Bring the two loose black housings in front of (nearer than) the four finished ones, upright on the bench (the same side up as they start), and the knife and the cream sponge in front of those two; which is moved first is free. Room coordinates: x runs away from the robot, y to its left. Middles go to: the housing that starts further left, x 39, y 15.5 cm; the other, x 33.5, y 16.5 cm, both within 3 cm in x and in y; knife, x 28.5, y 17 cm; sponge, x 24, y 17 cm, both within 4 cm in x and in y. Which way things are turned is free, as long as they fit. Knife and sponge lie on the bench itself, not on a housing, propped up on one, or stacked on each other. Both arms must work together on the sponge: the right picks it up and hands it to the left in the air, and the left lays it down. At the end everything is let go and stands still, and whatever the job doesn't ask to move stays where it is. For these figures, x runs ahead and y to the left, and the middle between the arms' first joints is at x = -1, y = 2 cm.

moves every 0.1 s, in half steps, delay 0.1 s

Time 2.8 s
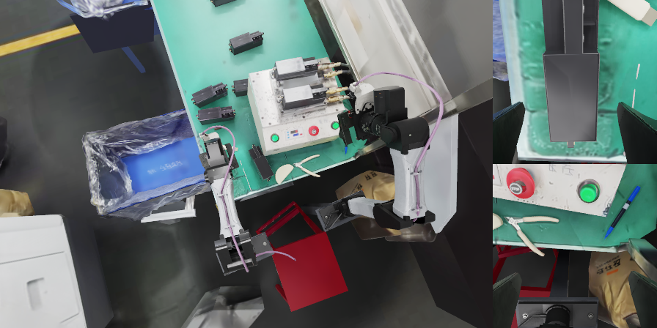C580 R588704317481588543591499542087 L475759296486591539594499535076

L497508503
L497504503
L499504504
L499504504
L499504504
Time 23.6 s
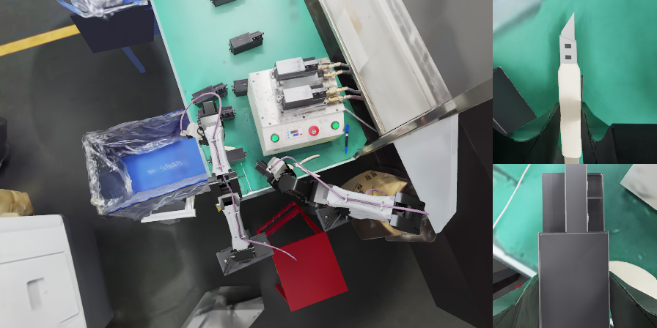C580 R528761284443568546563501577050 L468777319477597490518514597016

L475356521534494504490
L486346477530494503490
L492358485530496503490
L501362456526496504490
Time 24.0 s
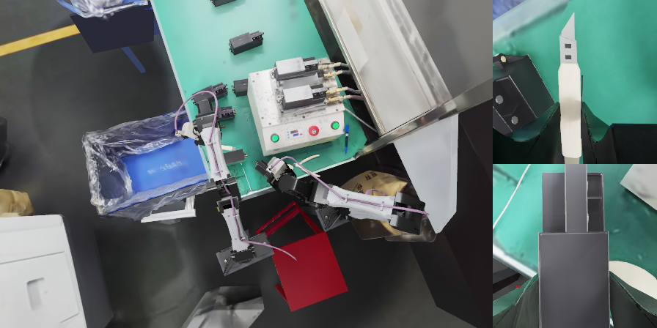C580 R528761284443568546563501577050 L466765316476597493516510598016

L513412443518498501490
L520448427511500499490
L521460431510502501490
L515460457512502502490
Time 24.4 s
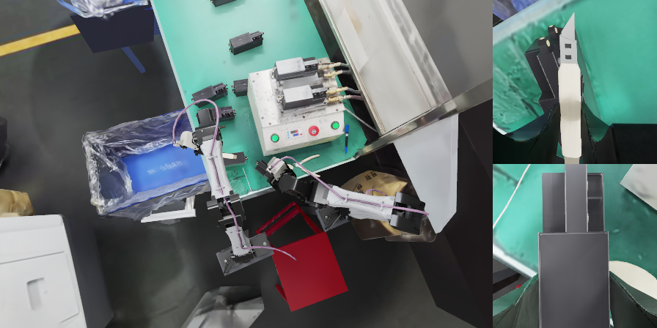C580 R528761284443568546563501577050 L469756304476597495515508599016

L518470462512504502490
L521484460512506502490
L527494446506506500490
L521486465508506500490
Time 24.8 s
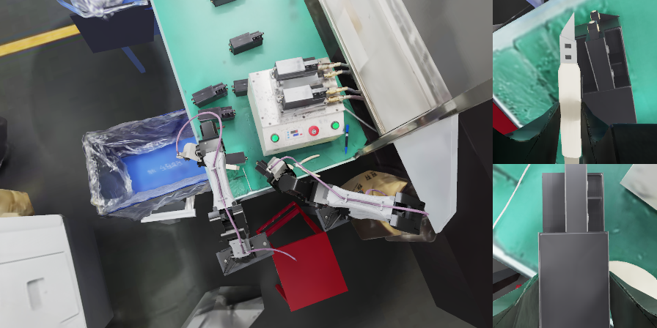C580 R528761284443568546563501577050 L472759293476597493515511598016

L523494472510508501490
L525506472512508502490
L529516461509508499490
L520504475509508499490
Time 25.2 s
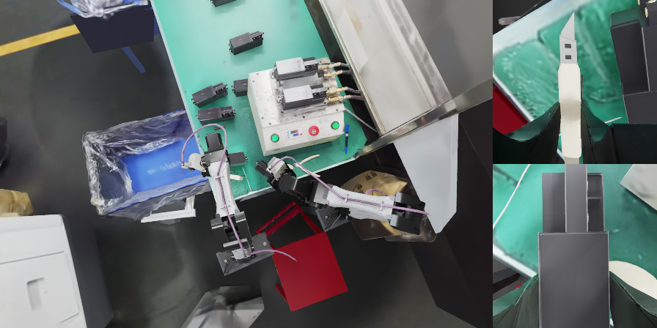C580 R528761284443568546563501577050 L475765283476597491517513598016

L517506486511506499490
L516510495513506500490
L517512493511506499490
L514508496511506499490
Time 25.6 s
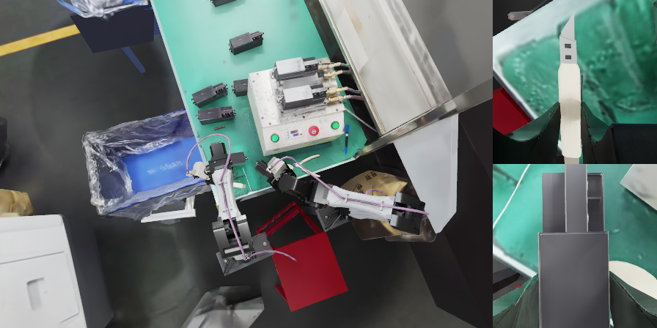C580 R528761284443568546563501577050 L478771276476597489518516597016

L508494509513506500490
L507490517515504498490
L505490525515504498490
L505492525513504500490
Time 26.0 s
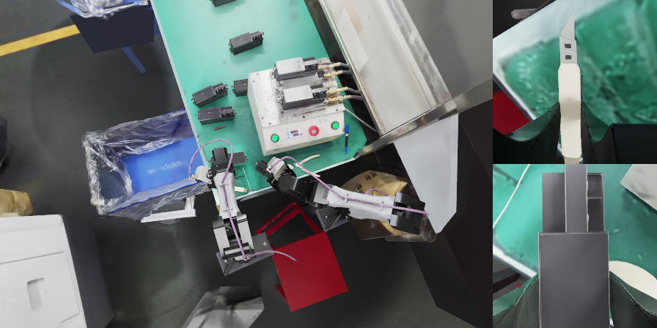C580 R528761284443568546563501577050 L479776273476596488518517597016

L505492525513504500490
L505496525511504499490
L504500522509504499490
L504502522509504499490
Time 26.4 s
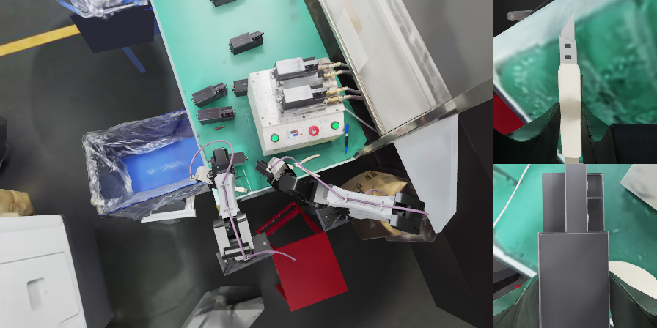C580 R528761284443568546563501577050 L479777273476597489518515597016

L504500520507504498490
L505496518505504497490
L504494520507504498490
L504492520507504498490
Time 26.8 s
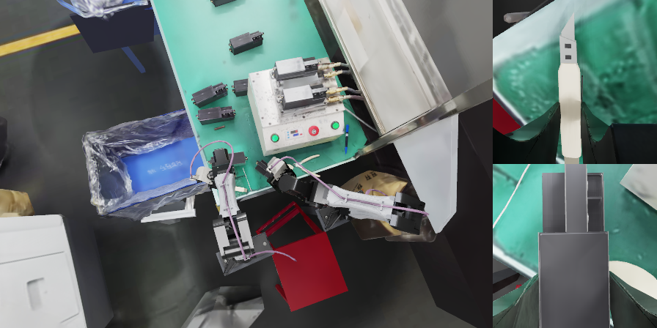C580 R528761284443568546563501577050 L479778273476597490519515597016

L504492520507504498490
L504492520507504498490
L504492520507504498490
L504492520507502498490
L503492518507502498490
L503492518507500498490
L502492515
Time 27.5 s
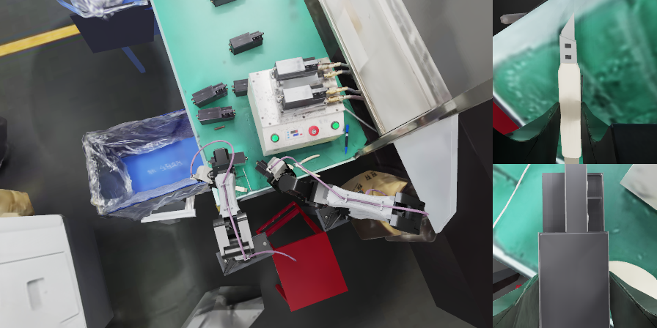C580 R528761284443568546563501577050 L479778274476597491520514597016

L501492511
L500496506
hold
hold
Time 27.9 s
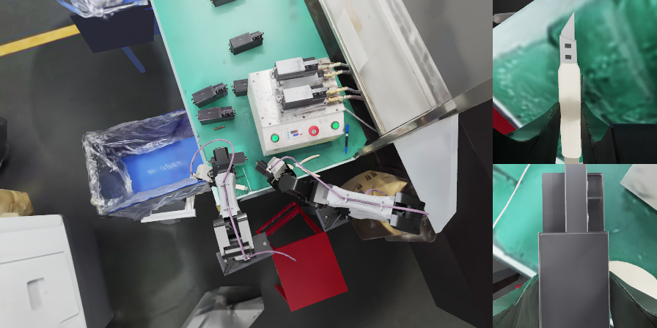C580 R528761284443568546563501577050 L480778276477597493520512597016

hold
L498498499500500500514
L498498499500500500512
L498498499500500500509
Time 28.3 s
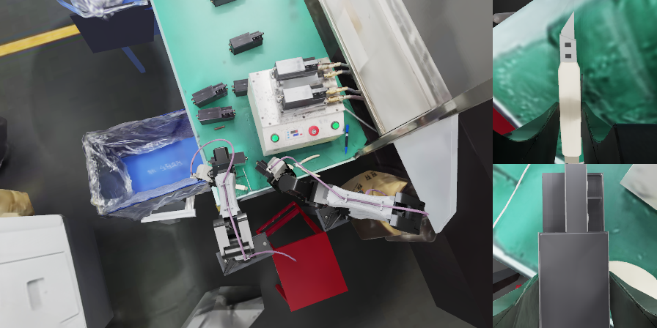C580 R528761284443568546563501577050 L480778276477597493520512597022

hold
hold
hold
L496474511506500502500
L494446525513500504500
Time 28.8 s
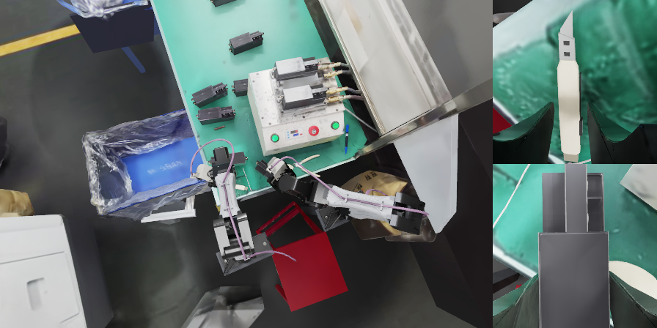C580 R528761284443568546563501577050 L479778276477597494520511597027

L495428524513500504500
L496418511510500503500
L499410510508496502500
L502404513509492505500
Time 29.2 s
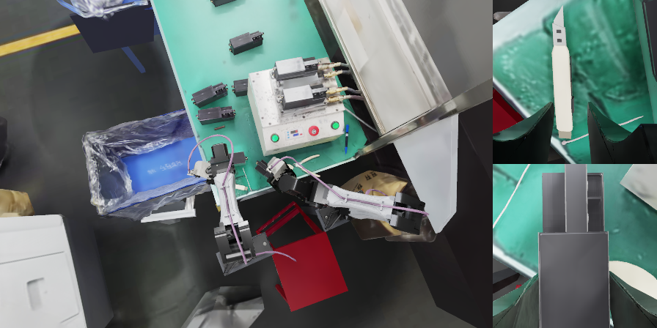C580 R528761284443568546563501577050 L479767279476597497520508598027

L505426544512480510540
L508454569512470516540
L503484557506474514532
L499508550501470517510
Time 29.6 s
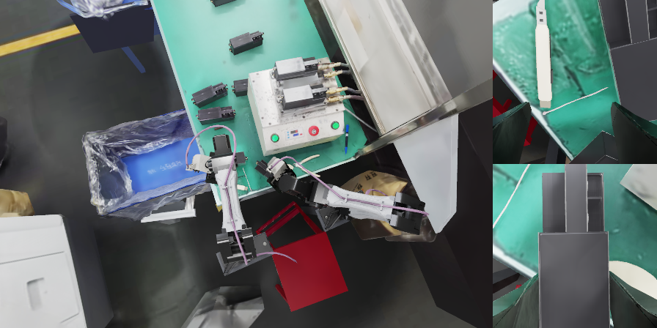C580 R528761284443568546563501577050 L481754287473596502513501599067

L497510543501468517506
L499502552504468520500
L494502534504476516500
L492510527499476516500
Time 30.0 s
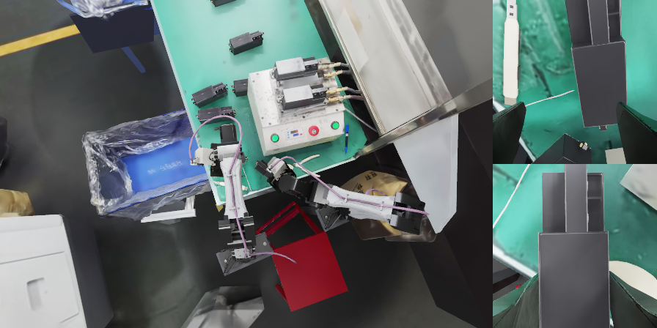C580 R528761284443568546563501577050 L482754296468595500500500600074

L492516520497476516500
L497520524497478516500
L497520518495482515500
L493518510496486513500
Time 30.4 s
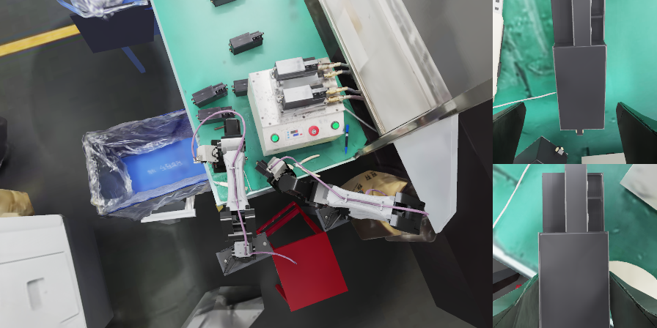C580 R528761284443568546563501577050 L483755300464593497490499599074

L492522506496490511500
L491524503495492509500
L493528504495494509500
L495526503495496509500
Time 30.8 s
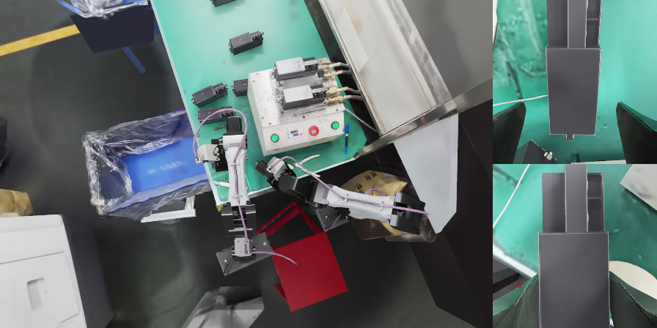C580 R528761284443568546563501577050 L482757301462592495485499599074

L494520498495496509500
L494516498496498507500
L492516498496498507500
L494516498496500507500
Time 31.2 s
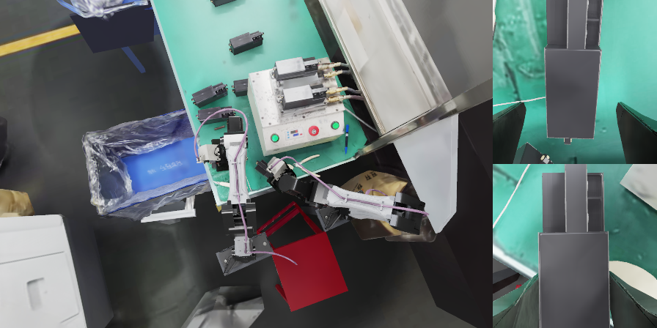C580 R528761284443568546563501577050 L482758301461592494483499599074

L494516498496500507500
L494514498496500505500
L497510497
L497506495
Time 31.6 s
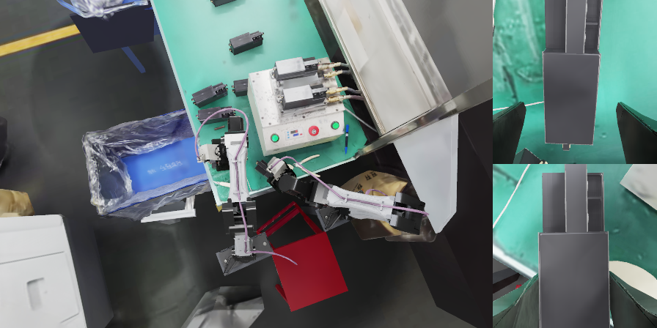C580 R528761284443568546563501577050 L482759302459591493483500599074

L499506496
L499506496
L502506494
L502506494
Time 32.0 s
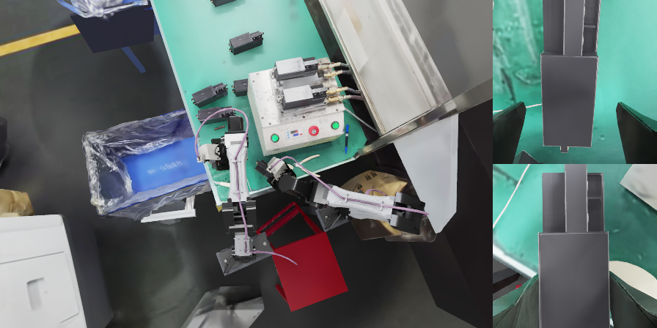C580 R528761284443568546563501577050 L481759302458591494483499599074

L502504494
L501502496
hold
hold
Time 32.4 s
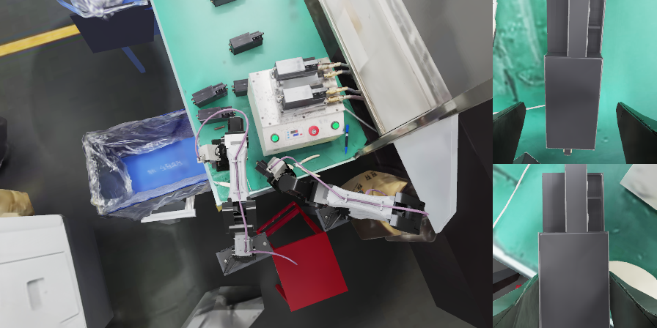C580 R528761284443568546563501577050 L482760301458591493483500599074

hold
L502516499498504499500
L504534499498506499500
L503540497496506499500
L502538494496506499500
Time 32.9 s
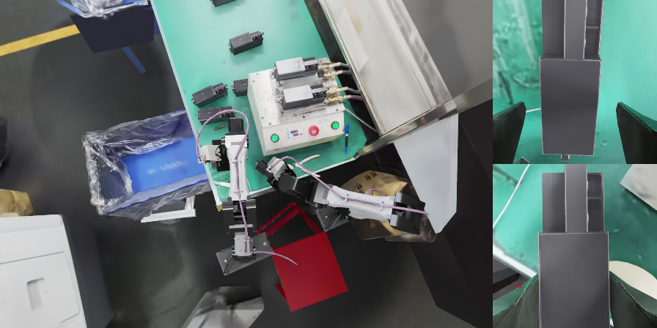C580 R528761284443568546563501577050 L482763302458591494484499599074

L501532496
L501526496
L501520496
L501516496
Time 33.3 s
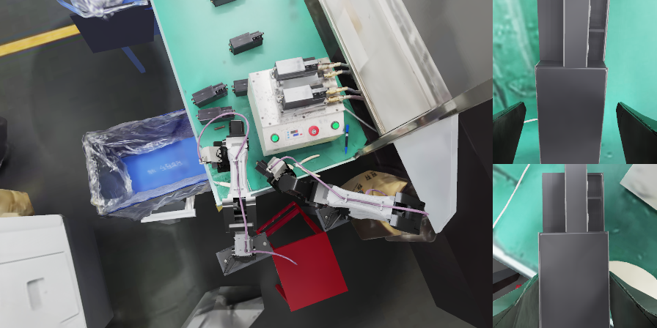C580 R528761284443568546563501577050 L482768301458591494484500599074

L501510498496504499460
L501506498496504499460
L501504498498504499460
L501504498498502499460
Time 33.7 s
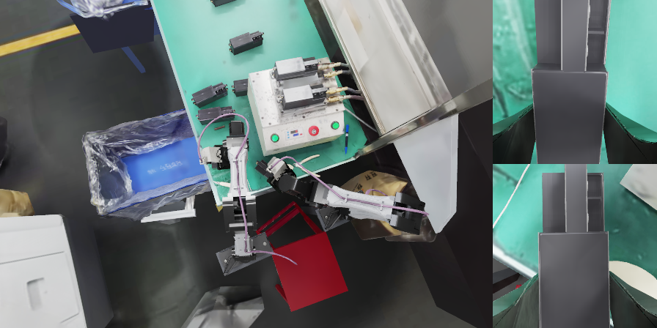C580 R528761284443568546563501577050 L482769301458591494485500599050

L501504498498502499460
L501504498498502499460
L501476509504504499490
L500446521513502500490
